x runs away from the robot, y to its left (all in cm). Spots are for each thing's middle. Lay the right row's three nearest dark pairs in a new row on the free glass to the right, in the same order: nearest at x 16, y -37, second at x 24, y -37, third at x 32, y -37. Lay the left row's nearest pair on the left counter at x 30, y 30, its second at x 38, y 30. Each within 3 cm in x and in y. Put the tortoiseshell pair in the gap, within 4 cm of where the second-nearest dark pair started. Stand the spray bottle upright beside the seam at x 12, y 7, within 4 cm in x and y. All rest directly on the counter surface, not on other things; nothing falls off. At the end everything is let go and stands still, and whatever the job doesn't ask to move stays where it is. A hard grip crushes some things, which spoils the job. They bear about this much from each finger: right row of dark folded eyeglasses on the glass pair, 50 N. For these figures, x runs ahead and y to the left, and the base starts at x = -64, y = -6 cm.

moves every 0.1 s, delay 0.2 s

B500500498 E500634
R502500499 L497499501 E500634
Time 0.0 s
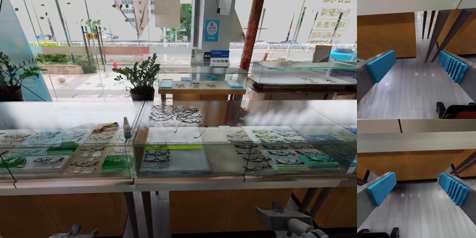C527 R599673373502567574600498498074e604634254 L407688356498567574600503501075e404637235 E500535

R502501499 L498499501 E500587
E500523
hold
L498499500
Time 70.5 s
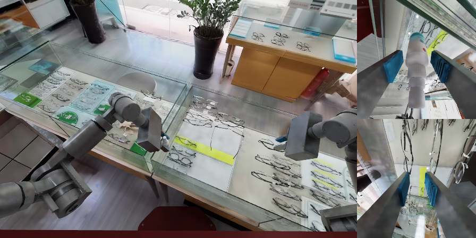C554 R601654332493596528460523411026e618619262 L491667339542591501497500600055e424610286 E500555

hold
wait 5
L495487500
L489475500
L479460500
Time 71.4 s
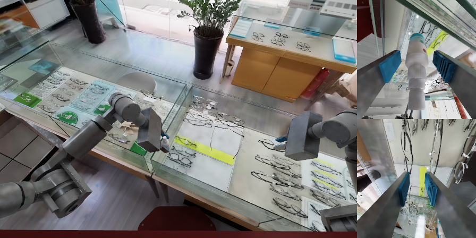C554 R601654332493596528460523411026e618619262 L490665339543590501498500600055e422609286 E500555

L471448499e478487515
L457461502e469490511
L445477504
L455488502
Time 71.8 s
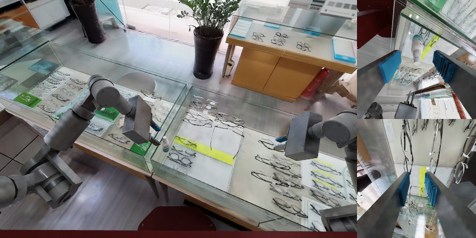C554 R601654332493596528460523411026e618619262 L478647339543590502498499600055e415607289 E500555

L468494502
L484497502
L496500500
hold
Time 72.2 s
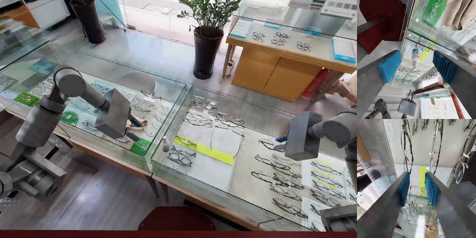C554 R601654332493596528460523411026e618619262 L462644340542591502496500600055e405606290 E500555

hold
hold
hold
hold
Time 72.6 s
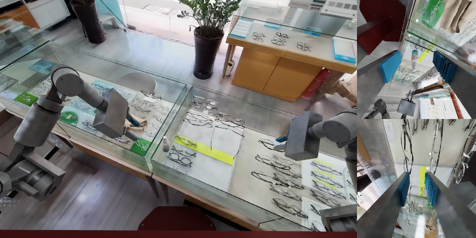C554 R601654332493596528460523411026e618619262 L462644340542591501497500600055e405606290 E500555

hold
hold
hold
hold
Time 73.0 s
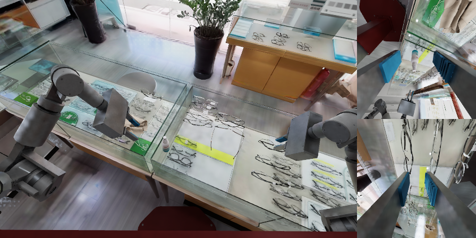C554 R601654332493596528460523411026e618619262 L462644340542591501497500600055e405606290 E500555

hold
hold
hold
hold
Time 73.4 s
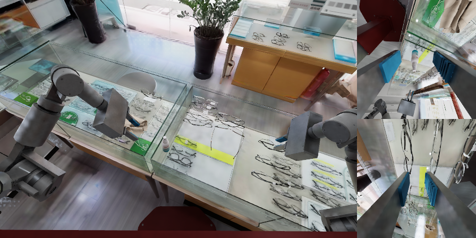C554 R601654332493596528460523411026e618619262 L462644340542591501497500600055e405606290 E500555

done
